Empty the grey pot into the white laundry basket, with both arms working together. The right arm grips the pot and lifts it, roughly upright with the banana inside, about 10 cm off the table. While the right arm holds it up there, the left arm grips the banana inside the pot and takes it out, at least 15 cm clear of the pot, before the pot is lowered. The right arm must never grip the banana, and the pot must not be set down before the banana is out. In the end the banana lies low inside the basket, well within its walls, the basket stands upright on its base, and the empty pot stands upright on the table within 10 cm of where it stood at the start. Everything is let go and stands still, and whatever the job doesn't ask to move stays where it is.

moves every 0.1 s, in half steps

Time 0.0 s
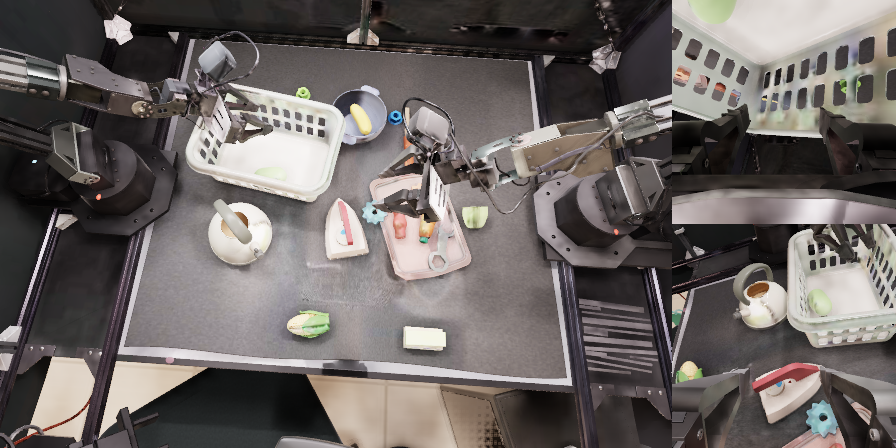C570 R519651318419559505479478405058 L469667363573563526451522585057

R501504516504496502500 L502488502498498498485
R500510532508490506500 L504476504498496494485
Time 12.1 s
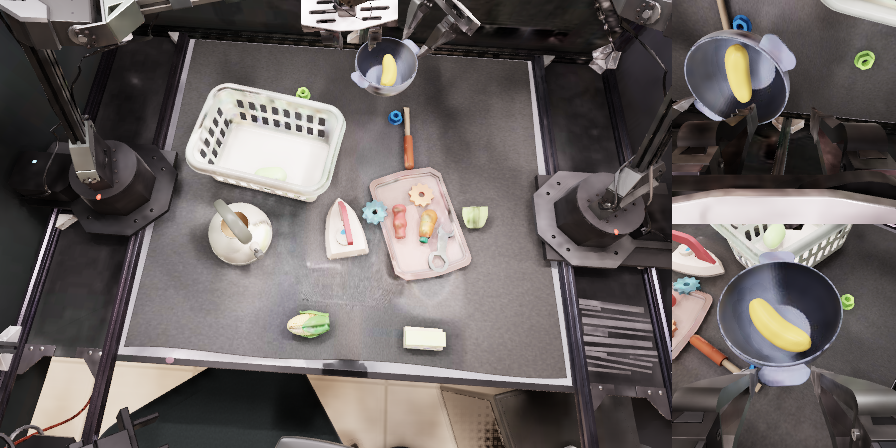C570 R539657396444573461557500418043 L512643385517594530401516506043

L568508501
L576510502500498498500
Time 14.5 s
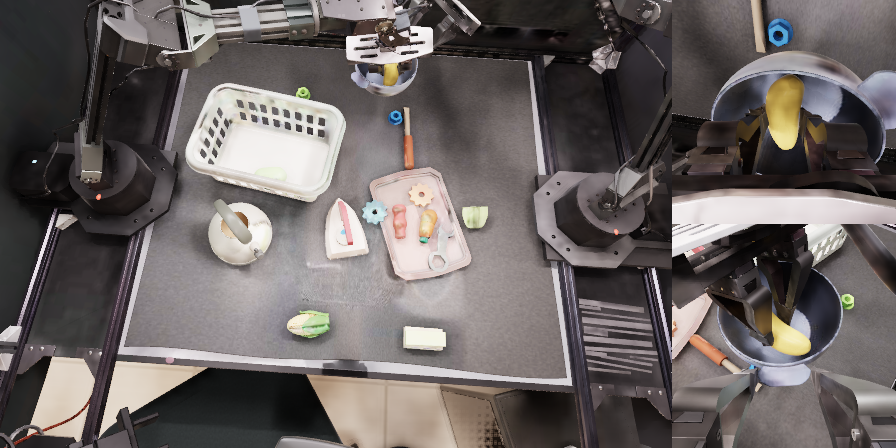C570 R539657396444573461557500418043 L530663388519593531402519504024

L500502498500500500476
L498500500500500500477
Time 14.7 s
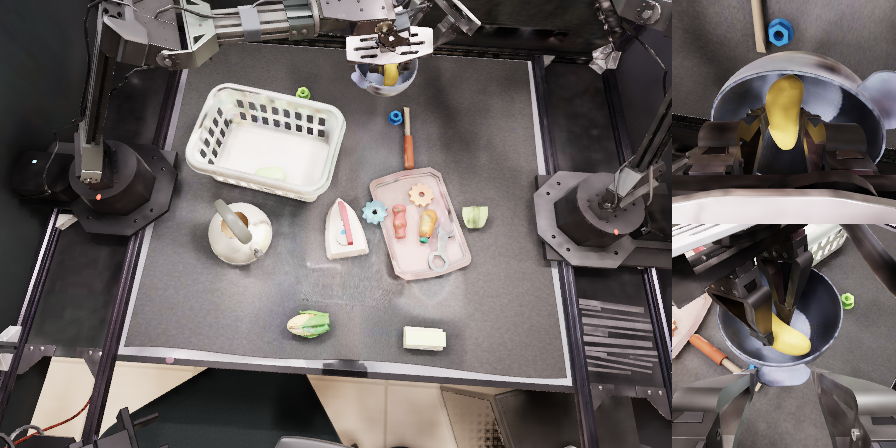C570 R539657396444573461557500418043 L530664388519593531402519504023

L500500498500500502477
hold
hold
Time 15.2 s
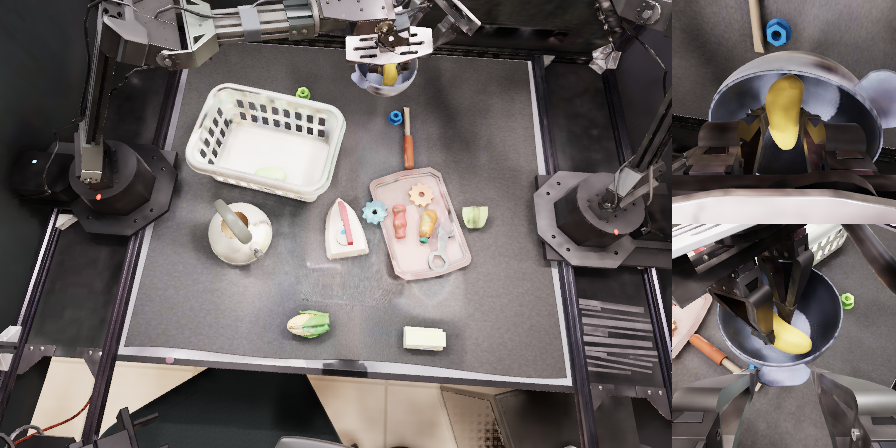C570 R539657396444573461557500418043 L530664388518593531402518503023

hold
L500480498
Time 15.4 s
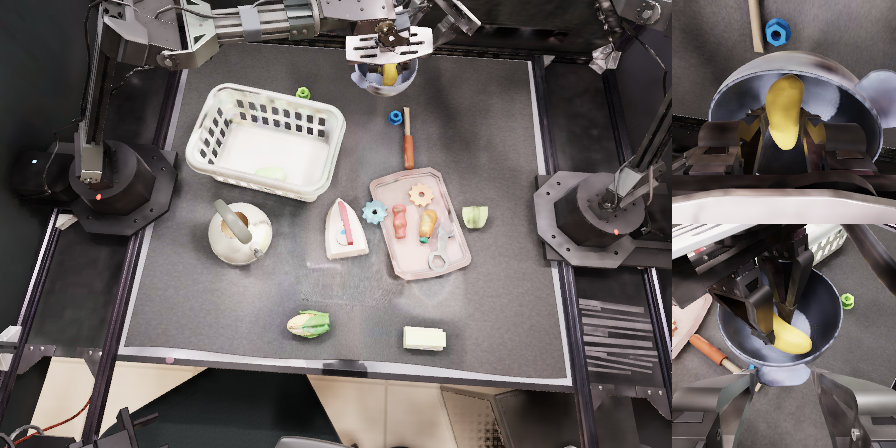C570 R539657396444573461557500418043 L530663388518593531402518503023

L498462494
L496434490
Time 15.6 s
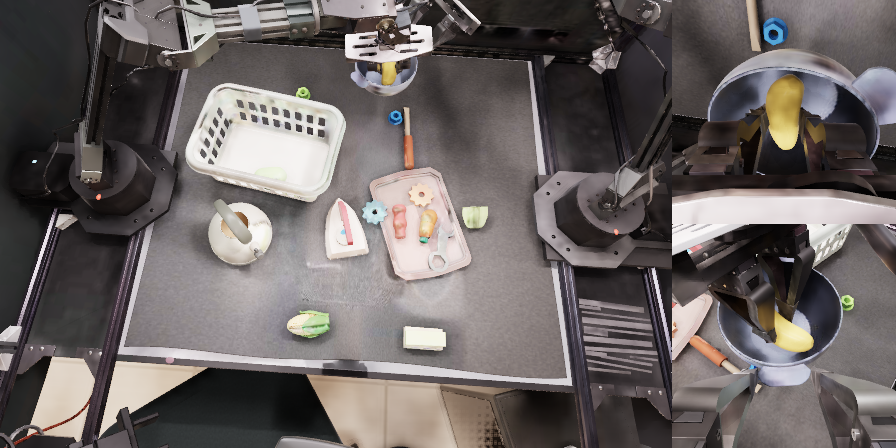C570 R538656396443572461557500418043 L529662388516594531401516502023

L495414486500502498490
L497404482
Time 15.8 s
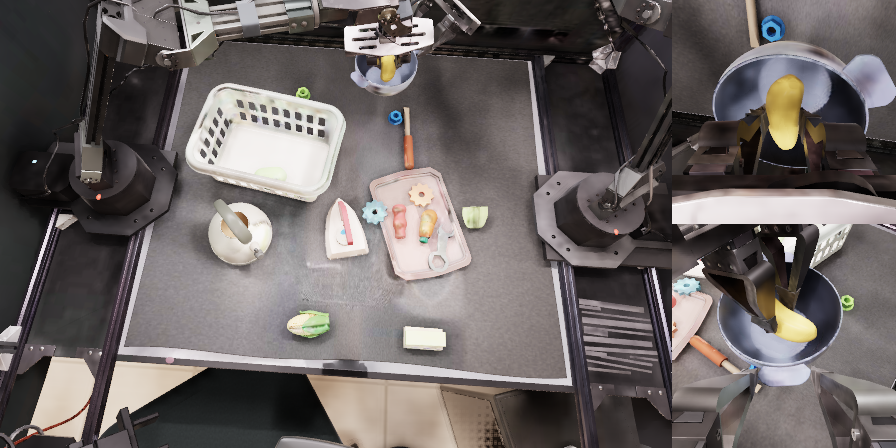C570 R538656396443572461557500418043 L528659388515594531401515502023

L481406471500510498490
L460414464498516502490
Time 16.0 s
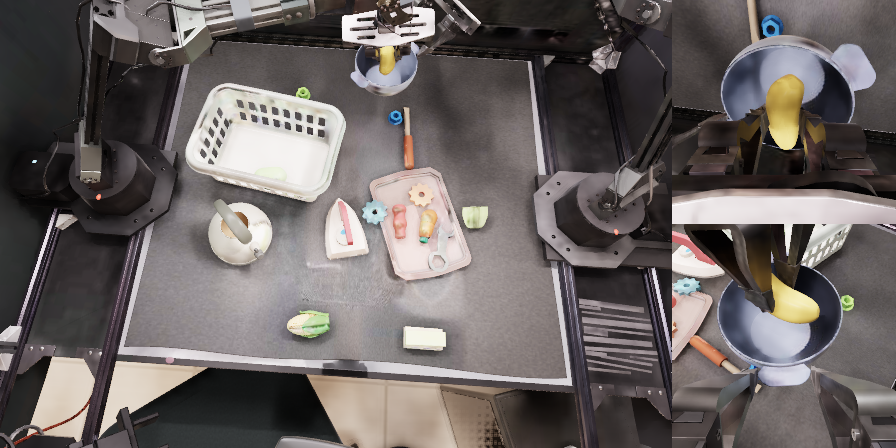C570 R539656396443572461557500418043 L526651386515594530401514504023

L452426462498518506490
L440448463496522508490
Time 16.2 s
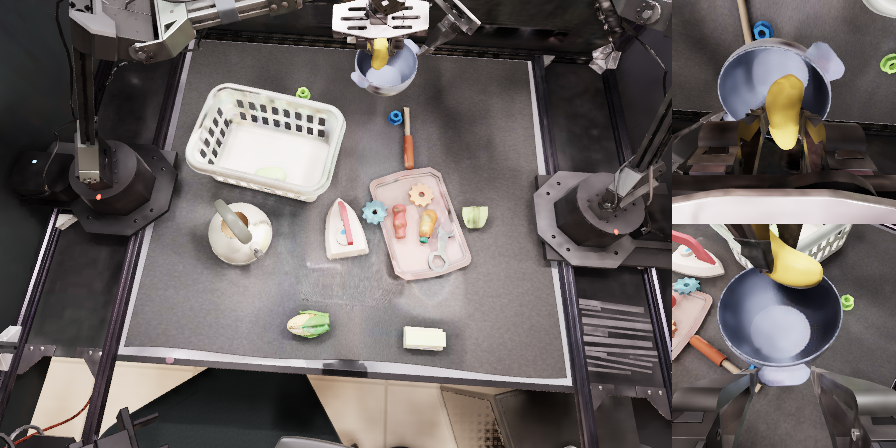C570 R539656396443573461557500418043 L521646383514595528401511510023

L430470461497524510490
L422478458497526512490
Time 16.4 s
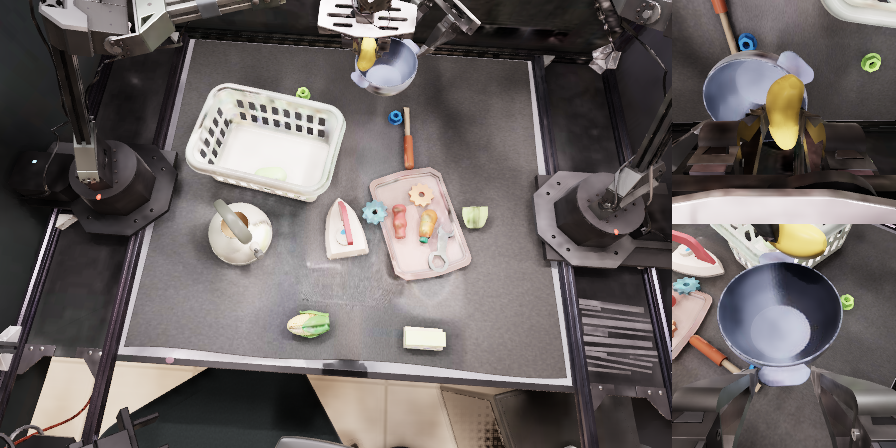C570 R539656396444573461557500418043 L515644381512596526402507517023

L446486469496518506490
L448492469496518504490
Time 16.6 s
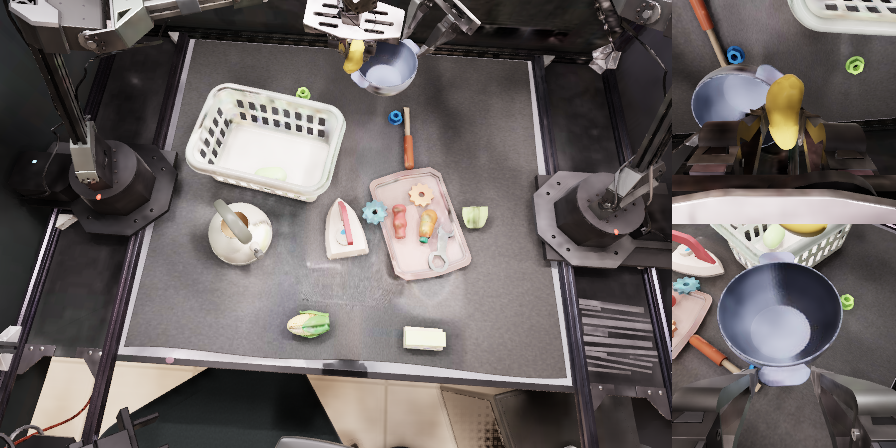C570 R539656396444573461557500418043 L510643378510596525403505522023

L438500467496522506490
L426502464494526508490
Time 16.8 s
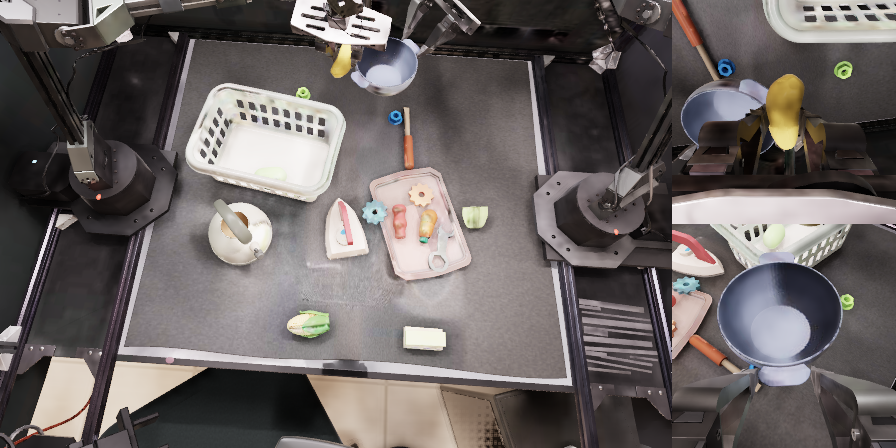C570 R539656396444573461557500418043 L506644377510597524404503526023

L444500469496518506490
L444504469496518504490
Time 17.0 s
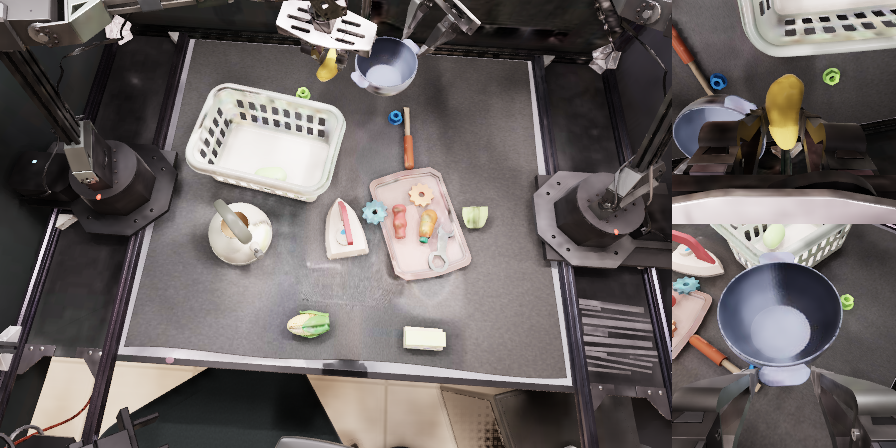C570 R539656396444573461557500418043 L500644374508597522405501532023

L436508465496522504490
L426510464496526504490
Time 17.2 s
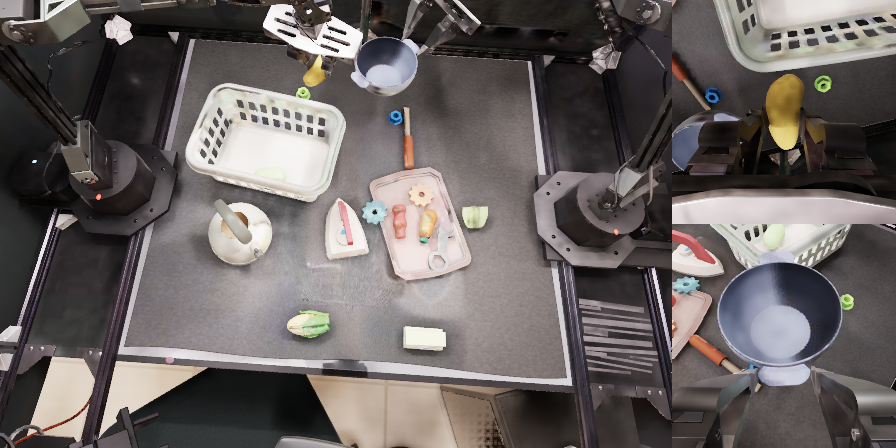C570 R539656396444573461557500418043 L495645372508598520407500538023

L444506471496520502490
L444510471496518502490
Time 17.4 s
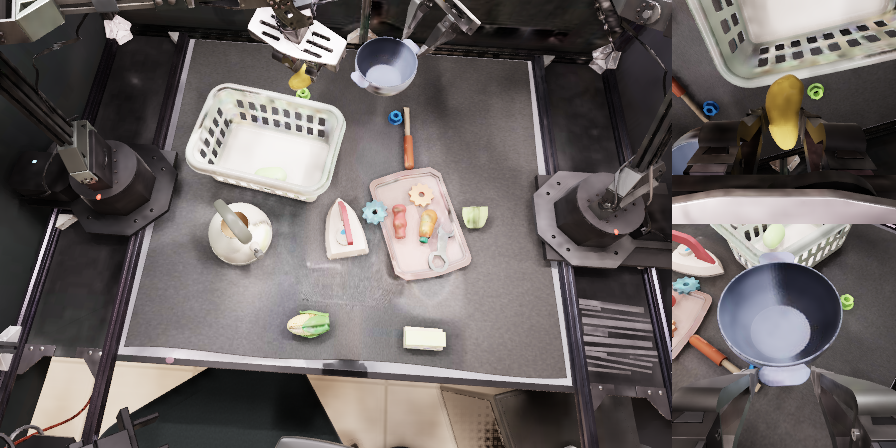C570 R539656396444573461557500418043 L488646369508598519411499545023

L436514467496520500490
L428516464496524500490
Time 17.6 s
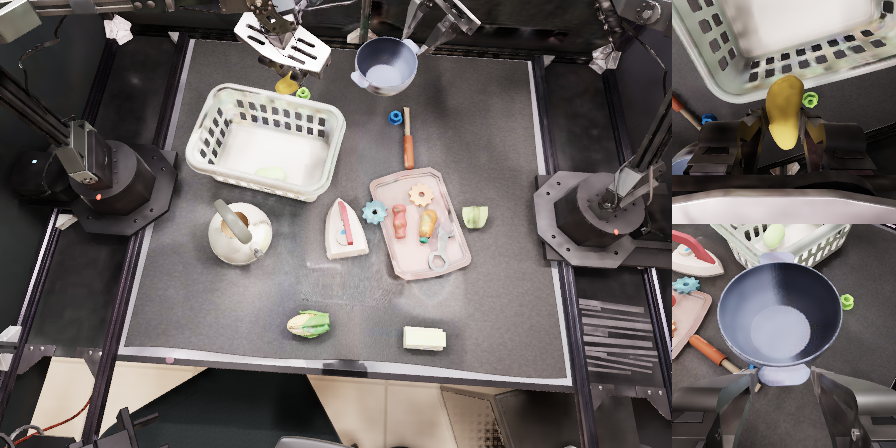C570 R539656396444573461557500418043 L482646367509598518414499550023

L446514471496518500490
L448524471496518500490
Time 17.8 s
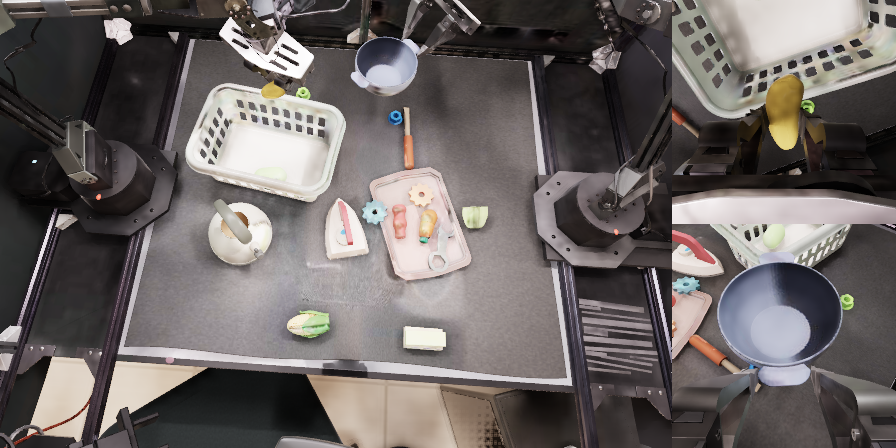C570 R539656396444573461557500418043 L477647365510598516416499555023

L442536471498520498490
L436544467498522498490
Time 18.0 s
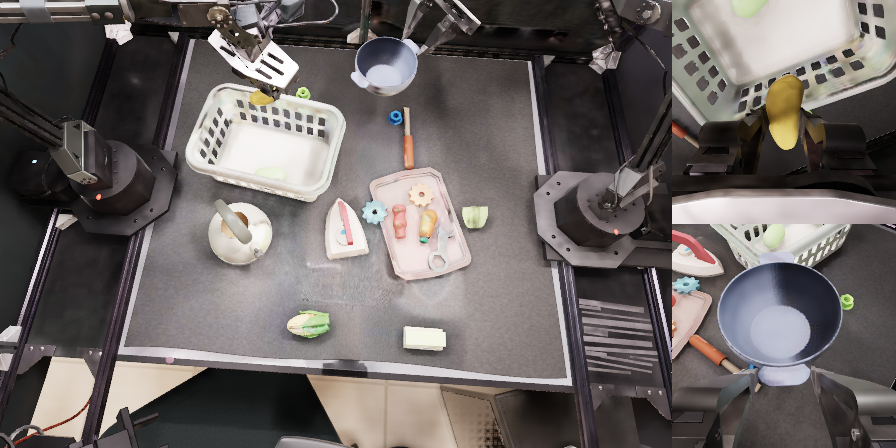C570 R539656396444573461557500418043 L472650363512598515420500560023

L453536474498516498490
L467550480498512498490
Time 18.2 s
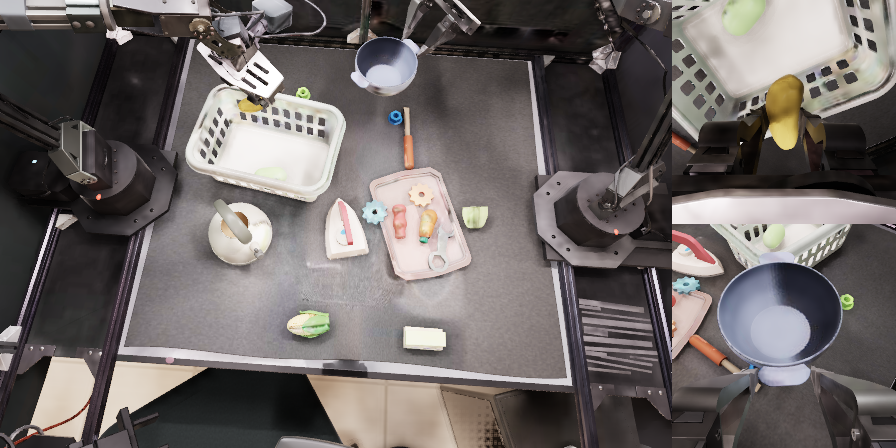C570 R539656396444573461557500418043 L468653361513598515422501563023

L471568483500510498490
L471582481500510498490
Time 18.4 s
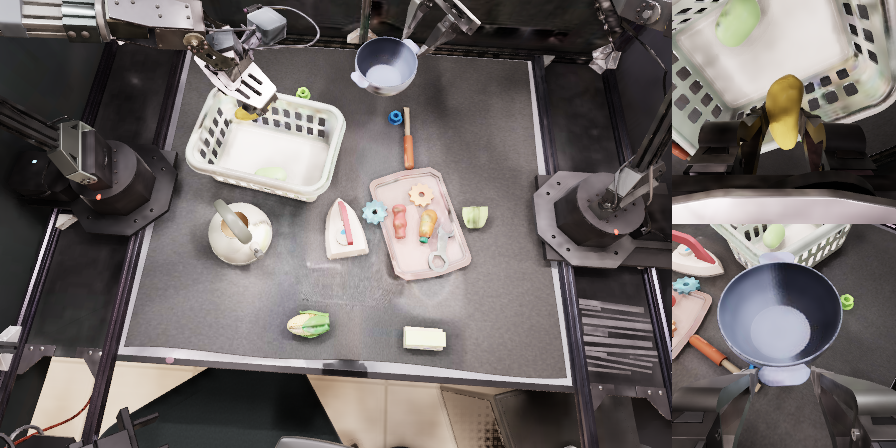C570 R539656396444573461557500418043 L465658360515598515424502565023

L479560485500508500490
L490562491498506502490
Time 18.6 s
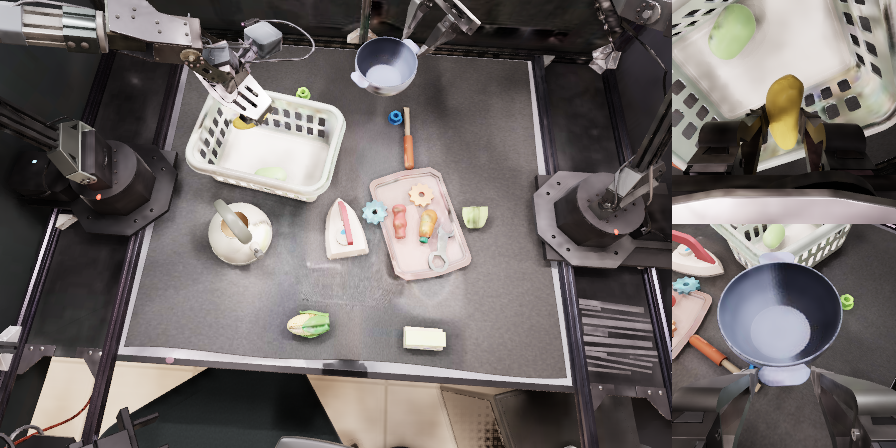C570 R539656396444573461557500418043 L464663359516598515425502566023

L496576494
L496592494
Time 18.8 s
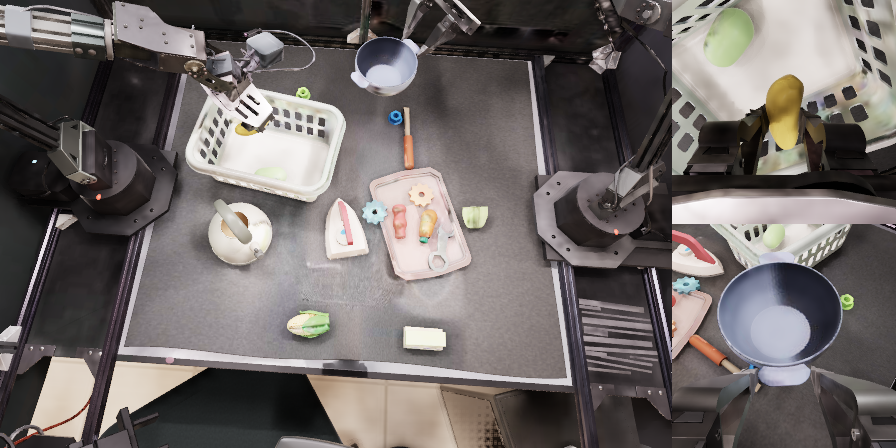C570 R539656396444573461557500418043 L464667359516598514426503567023

L496572496
L496570498
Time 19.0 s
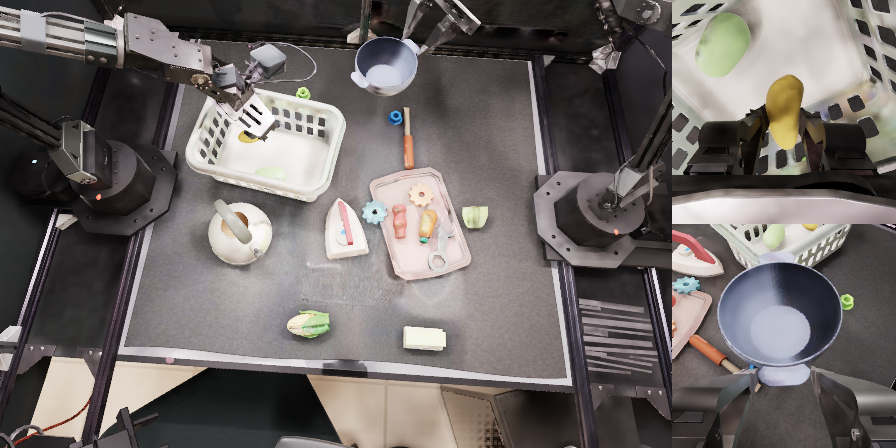C570 R539656396444573461557500418043 L464675359516598514427502568023

L494580498
L494576498
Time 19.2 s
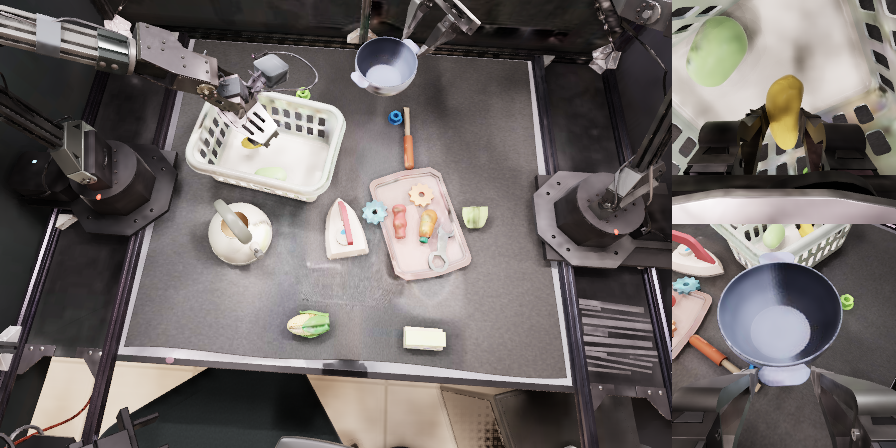C570 R539656396444573461557500418043 L465679359516598514427502568023

L492566498
L490556499496498504490
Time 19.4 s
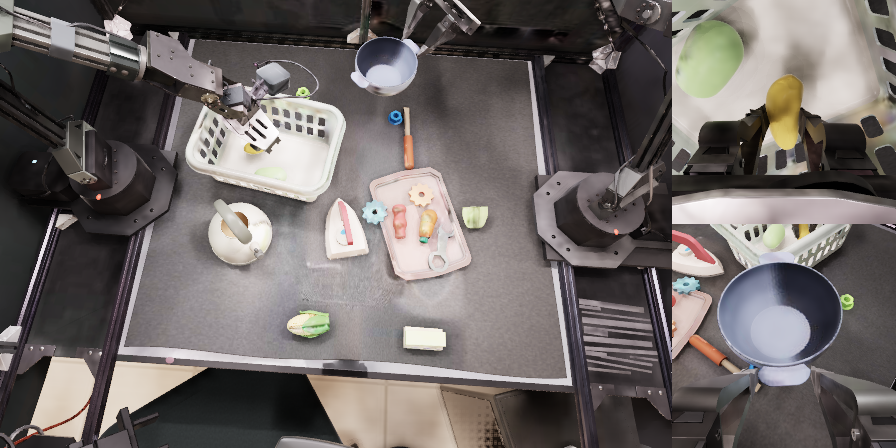C570 R539656396444573461557500418043 L465685359516598514427502568023

L490552499496498504490
R490514503 L490538499498496504490
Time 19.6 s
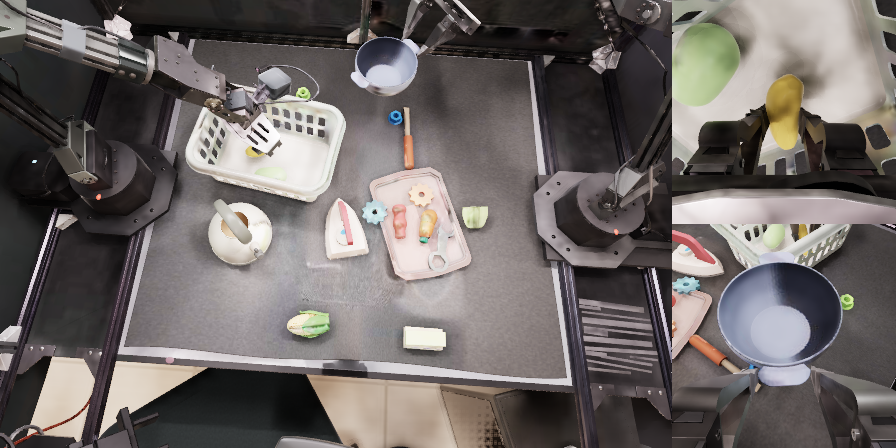C570 R539656396443573461557500418043 L465688359516598514426503568023

R480532503 L488524497
R470556504 L488516497
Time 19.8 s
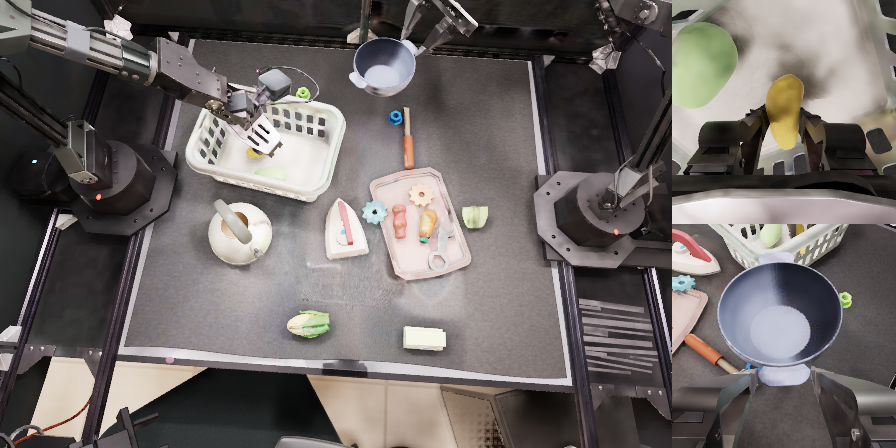C570 R537659397443573462556500417043 L465689359516598514426502567023

R458570502 L490514497
R462564502 L490512497
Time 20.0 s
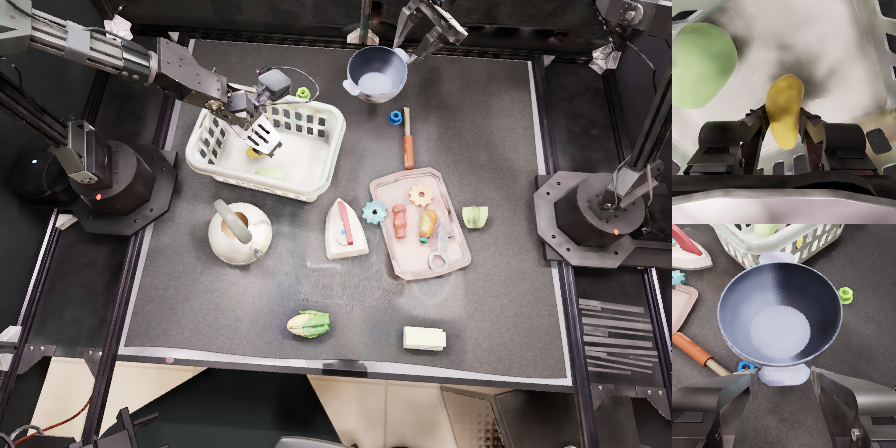C570 R534665397444573461556500417043 L465689359516598514426502567023

R464560504 L490512495
R466556506 L490512495
